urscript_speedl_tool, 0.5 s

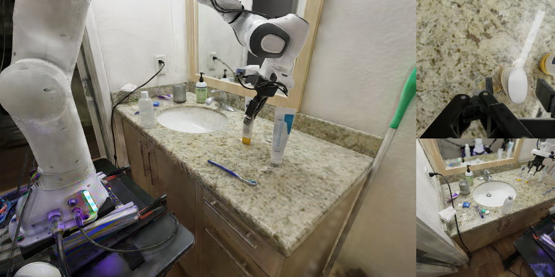R 159 284 721, -29 94 15, 52 2 86, 55. Camera 386, 0 45 89, 100 -1 0

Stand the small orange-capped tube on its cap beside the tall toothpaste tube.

speedl(in_tool([0.001, -0.001, -0.001, 0.00, 0.00, 0.00]), a=5)
rq_move(211)
